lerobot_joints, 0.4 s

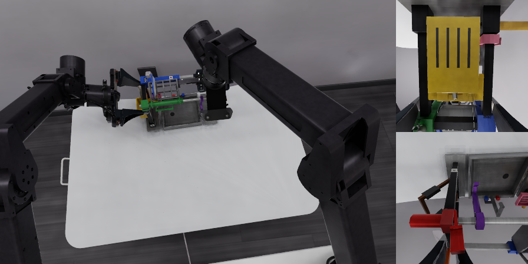R joints 27 133 122 -57 11 -155, 498 -89 156, 34 -1 -94, 1 100 -1, 10. L joints -5 144 111 -38 67 -107, 498 98 129, 2 -93 -37, 100 2 0, 82. Camera 135 -7 743, 37 -5 -93, -13 -99 0
{"right_j1.pos": 27.0, "right_j2.pos": 133.5, "right_j3.pos": 121.7, "right_j4.pos": -57.2, "right_j5.pos": 10.6, "right_j6.pos": -155.1, "right_grip.pos": 11, "left_j1.pos": -4.7, "left_j2.pos": 143.7, "left_j3.pos": 111.2, "left_j4.pos": -38.2, "left_j5.pos": 67.5, "left_j6.pos": -107.1, "left_grip.pos": 93}

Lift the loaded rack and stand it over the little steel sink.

{"right_j1.pos": 27.0, "right_j2.pos": 133.5, "right_j3.pos": 119.3, "right_j4.pos": -54.8, "right_j5.pos": 10.7, "right_j6.pos": -155.2, "right_grip.pos": 0, "left_j1.pos": -4.8, "left_j2.pos": 145.2, "left_j3.pos": 110.6, "left_j4.pos": -36.7, "left_j5.pos": 67.9, "left_j6.pos": -107.1, "left_grip.pos": 47}
